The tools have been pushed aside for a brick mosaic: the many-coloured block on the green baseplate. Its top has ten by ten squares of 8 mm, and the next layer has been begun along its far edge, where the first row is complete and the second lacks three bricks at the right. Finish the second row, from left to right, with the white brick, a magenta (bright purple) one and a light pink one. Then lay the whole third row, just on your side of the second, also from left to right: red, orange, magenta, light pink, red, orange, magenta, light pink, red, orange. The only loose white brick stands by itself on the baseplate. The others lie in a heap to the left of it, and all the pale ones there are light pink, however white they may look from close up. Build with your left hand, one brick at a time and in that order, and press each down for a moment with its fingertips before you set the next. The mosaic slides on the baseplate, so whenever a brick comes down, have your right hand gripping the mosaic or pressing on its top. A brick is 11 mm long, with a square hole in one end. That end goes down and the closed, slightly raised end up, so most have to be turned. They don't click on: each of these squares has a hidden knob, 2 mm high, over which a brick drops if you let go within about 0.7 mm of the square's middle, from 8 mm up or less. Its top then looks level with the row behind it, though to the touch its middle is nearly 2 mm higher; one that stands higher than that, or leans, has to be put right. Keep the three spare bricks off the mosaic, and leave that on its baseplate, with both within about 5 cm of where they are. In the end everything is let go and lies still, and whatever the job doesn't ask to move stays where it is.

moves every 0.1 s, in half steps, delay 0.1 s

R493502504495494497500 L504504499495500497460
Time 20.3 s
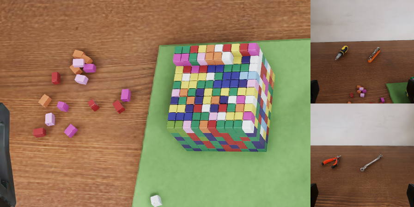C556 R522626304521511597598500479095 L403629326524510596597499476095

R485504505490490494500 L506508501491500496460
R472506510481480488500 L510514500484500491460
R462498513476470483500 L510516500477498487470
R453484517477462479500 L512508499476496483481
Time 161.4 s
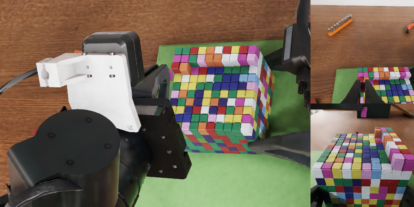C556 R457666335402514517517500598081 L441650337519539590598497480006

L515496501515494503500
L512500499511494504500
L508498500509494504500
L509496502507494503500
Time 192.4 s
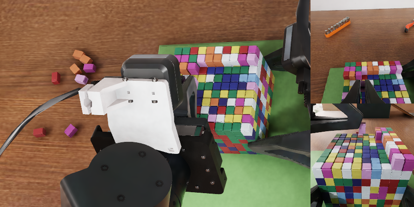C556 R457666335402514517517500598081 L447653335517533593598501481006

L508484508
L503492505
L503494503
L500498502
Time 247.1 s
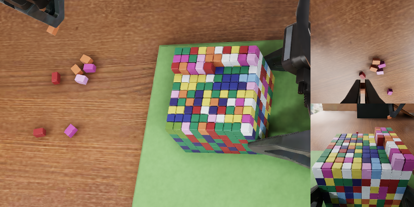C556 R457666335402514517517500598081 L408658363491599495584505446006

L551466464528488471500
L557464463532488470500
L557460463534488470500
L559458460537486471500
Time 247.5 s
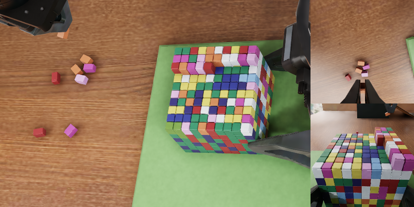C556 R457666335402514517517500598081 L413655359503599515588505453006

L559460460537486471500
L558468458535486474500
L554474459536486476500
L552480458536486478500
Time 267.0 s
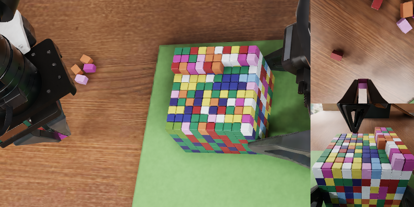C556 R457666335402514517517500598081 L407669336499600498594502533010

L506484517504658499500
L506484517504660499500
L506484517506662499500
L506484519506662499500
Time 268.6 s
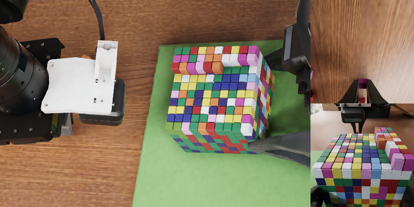C556 R457666335402514517517500598081 L405672338497600501493501400010

L504502499
L504502499
L504502499
L504502499
L504500499
L504502499
L504502499
L506502499
L506502499
L504502499
L503502497500498498506
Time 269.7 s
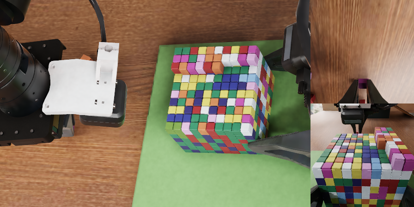C556 R457666335402514517517500598081 L405672338498600502493501400010

L503500497500498498506
L503500497
hold
L498496502
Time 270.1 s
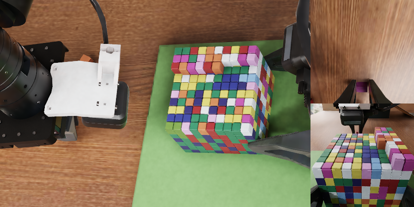C556 R457666335402514517517500598081 L406673338499600501493501400014

L498496502
L500466510508498498500
L502436518516498497500
L505428521518500496500
L506428525520500496500
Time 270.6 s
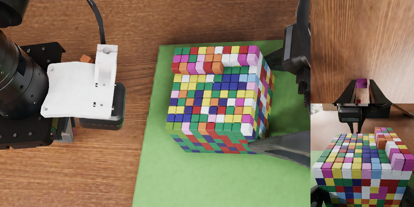C556 R457666335402514517517500598081 L406669337500600502493502400014

L503462522509492504500
L502484516502486510500
L500498516499482515500
L497506513497482515500
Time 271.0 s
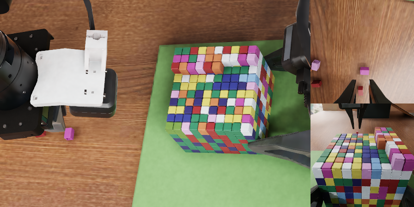C556 R457666335402514517517500598081 L406667338497600502497502400014

L495504513501486512500
L496494517504446509500
L498488519505404505500
L500488520505370505500
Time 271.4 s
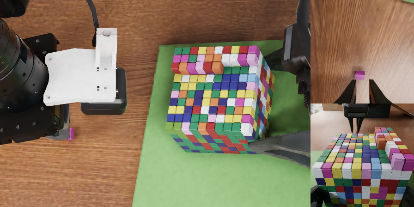C556 R457666335402514517517500598081 L406668336494600497512498401014

L500490520505352503500
L500490520505344503500
L502490518504340501500
L497488521497372505500
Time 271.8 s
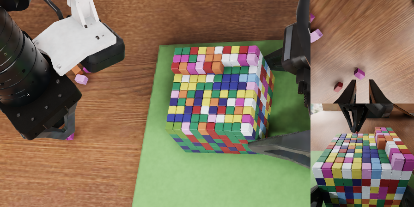C556 R457666335402514517517500598081 L407668336494600492578500437014

L493488524490404508500
L496492530485430507500
L496492530483444508500
L498492529483450506500
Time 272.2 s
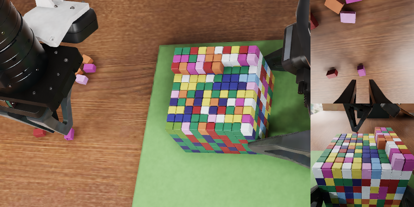C556 R457666335402514517517500598081 L407668337494597478596500474014

L498492529483454506500
L499494525491466504500
L499494523498480502500
L498492517502488502500
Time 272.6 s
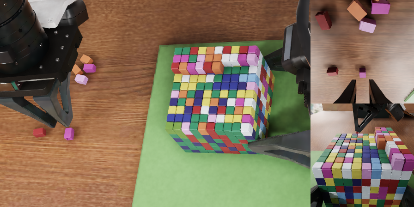C556 R457666335402514517517500598081 L407668339496595468600501490014

L496492517504492501500
L495494515504494501500
L493494516
L494494512
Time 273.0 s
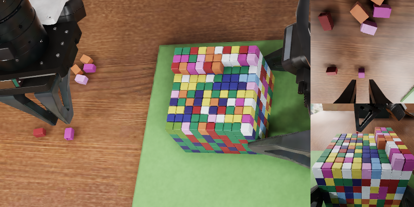C556 R457666335402514517517500598081 L407668340497595469600501493014

L495496507
hold
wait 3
L502506498500502500505
L505510493500502500505
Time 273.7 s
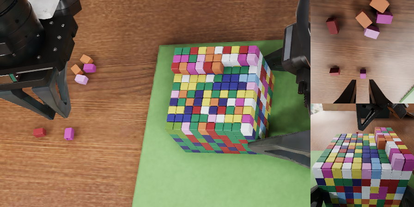C556 R457666335402514517517500598081 L407667341498595470600501494016

L504514491
L503516485
L502522483
L502524483
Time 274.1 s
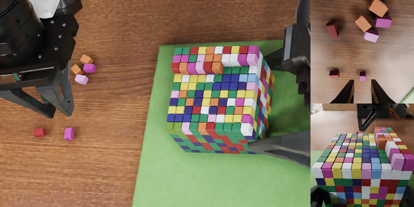C556 R457666335402514517517500598081 L407668341498596471600500494019

L503524485
L502524483
L502524483
L502522483
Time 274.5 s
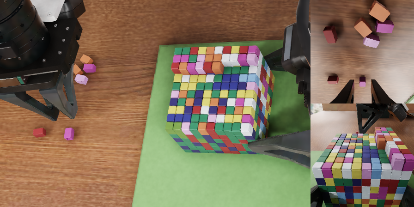C556 R457666335402514517517500598081 L407670342498596471600500494019

L502520483
L502516483
L502514483
L502514483
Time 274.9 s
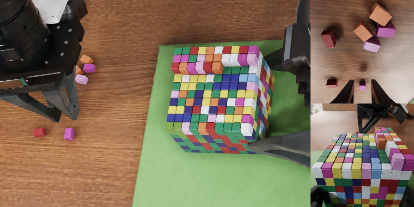C556 R457666335402514517517500598081 L407671342498596471600500494019

L502514483
L503510485
L502506491
L501502496
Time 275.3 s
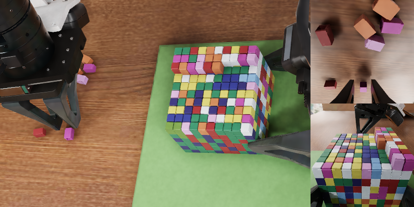C556 R457666335402514517517500598081 L407672340498595470600501494019

hold
hold
hold
hold
L500500500500500500487
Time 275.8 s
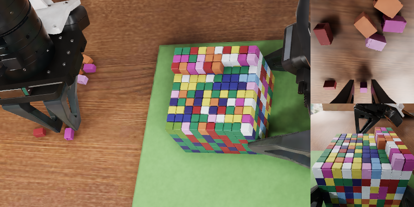C556 R457666335402514517517500598081 L407672340498595469600501494019

L500500500500500500487
hold
hold
hold
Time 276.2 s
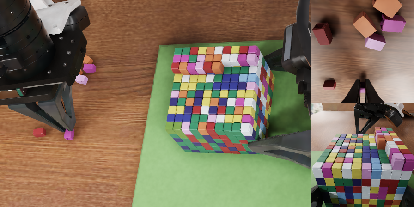C556 R457666335402514517517500598081 L407672340498595469600501494006

hold
L502466508508500498508
L503432516516500497500
L505416515520500496500
L510406516524500497500
L517420513532502497500
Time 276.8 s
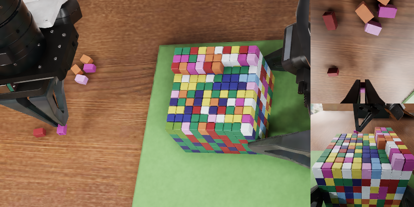C556 R457666335402514517517500598081 L407667339498596472600500494006

L526436506538502496500
L526448498542502497500
L523454493541502499500
L521458493541500501500
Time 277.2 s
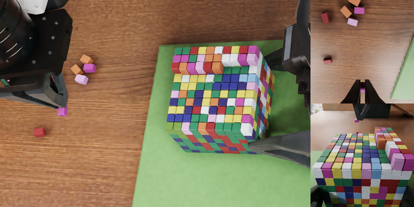C556 R457666335402514517517500598081 L412659340501600491600498492006

L520460496541500501500
L522458497545498500500
L522456499547498500500
L524456499549498499500
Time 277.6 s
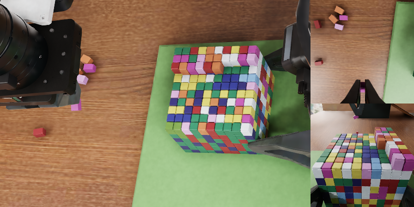C556 R457666335402514517517500598081 L418655338504598517599498488006

L524458499549498499500
L524464497549496499500
L524468499549496497500
L526470498549494497500
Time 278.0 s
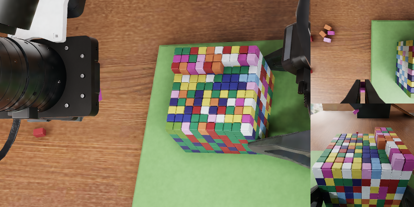C556 R457666335402514517517500598081 L426651337509590542599498485006

L524472499549494497500
L527476500549492497500
L525478501549492497500
L525478501549490497500
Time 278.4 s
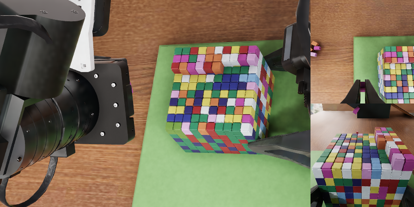C556 R457666335402514517517500598081 L434650336514576563598497482006

L523480501549490499500
L525478501551490497500
L523486501549490499500
L522498499546490502500
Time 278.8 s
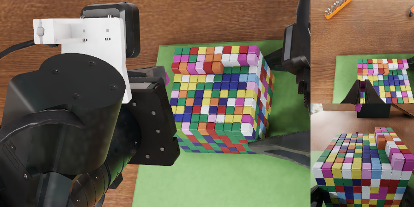C556 R457666335402514517517500598081 L443648335520557579598494480006

L520502500542490505500
L506502501533490511500
L500504502524490515500
L501502506517490513500
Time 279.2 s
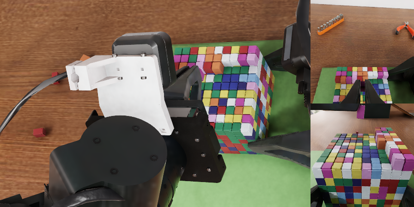C556 R457666335402514517517500598081 L450649335521539590598493480006

L507502505515492511500
L508500506512494508500
L510494506512496506500
L510492508509496504500
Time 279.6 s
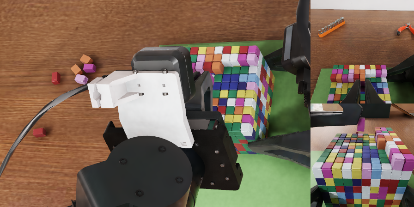C556 R457666335402514517517500598081 L451651334519534592598497481006

L514494507507496505500
L516492509507496503500
L517486511506496501500
L515478511508496498500
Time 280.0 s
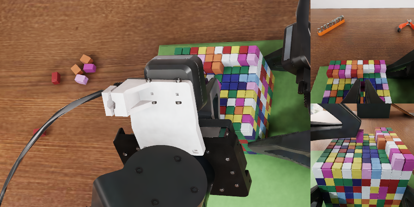C556 R457666335402514517517500598081 L452654334518534592598499481006

L511476512508498498500
L510478510506498499500
L508480510
L508482510
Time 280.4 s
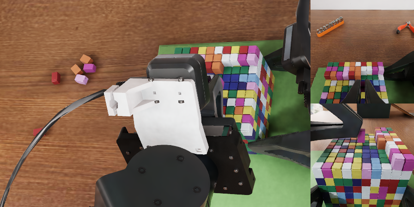C556 R457666335402514517517500598081 L453653334518533593598499482006

L506484509
L503490505
L501494504
L500496502
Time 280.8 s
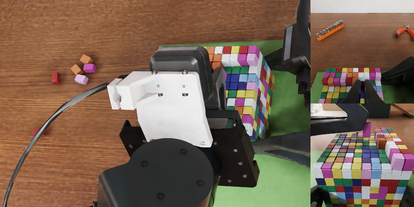C556 R457666335402514517517500598081 L454651335517531593598499482006

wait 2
L499502504
L498508509
L500510508500498500500
L500516508
